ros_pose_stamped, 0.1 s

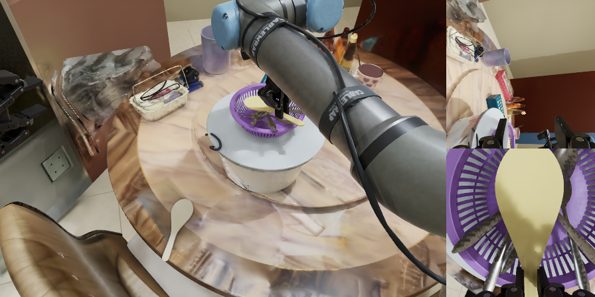R 589 -289 299, -18 -10 -98, 49 -87 0, 15. L 507 202 489, 80 -56 -24, 14 -23 96, 50. Camera -4 -23 854, 66 -13 -74, -19 -98 0
right_pose: {position: {x: 0.5889, y: -0.2889, z: 0.2993}, orientation: {x: 0.963, y: 0.250, z: -0.102, w: 0.025}}
right_gripper: {position: 0.0152}
left_pose: {position: {x: 0.5069, y: 0.2020, z: 0.4891}, orientation: {x: 0.718, y: 0.326, z: 0.314, w: 0.530}}
left_gripper: {position: 0.0499}

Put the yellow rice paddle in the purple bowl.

right_pose: {position: {x: 0.5887, y: -0.2889, z: 0.2905}, orientation: {x: 0.963, y: 0.250, z: -0.101, w: 0.025}}
right_gripper: {position: 0.0037}
left_pose: {position: {x: 0.5069, y: 0.2020, z: 0.4891}, orientation: {x: 0.718, y: 0.325, z: 0.314, w: 0.530}}
left_gripper: {position: 0.0505}
